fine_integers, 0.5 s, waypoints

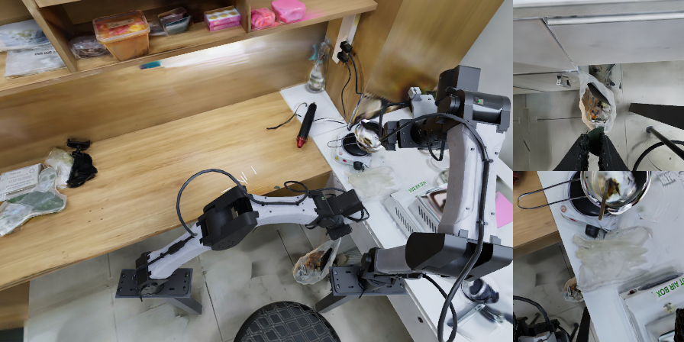R 276 -361 308, 45 -1 -89, -1 -100 1, 94. L 168 -262 9, 15 -49 -86, -96 -29 0, 9. Camera -162 17 857, 54 -1 -84, -1 -100 0
27558,-36120,30784,30454,-54,7275,9400,16840,-26213,925,22169,-16472,6083,908

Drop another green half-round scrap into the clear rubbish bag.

27549,-36112,30785,30458,-55,7274,9400,17506,-24047,1973,22531,-16355,5808,6797
